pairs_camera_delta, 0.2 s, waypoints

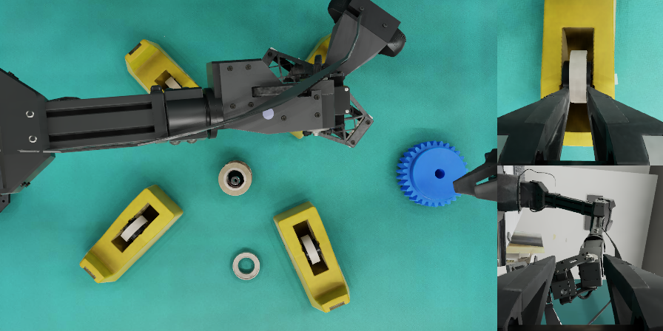R 240 24 488, -97 22 -12, 14 6 -99, 36. L 82 -97 647, 9 -19 98, 82 57 3, 11. Camera 722, 0 -2 -100

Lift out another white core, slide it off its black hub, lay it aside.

R: rotation rx=+0.1 ry=-0.1 rz=+0.0 grip=+1 | L: position x=+4 y=-1 z=-38 rotation rx=+0.1 ry=+1.6 rz=-0.1 grip=-11
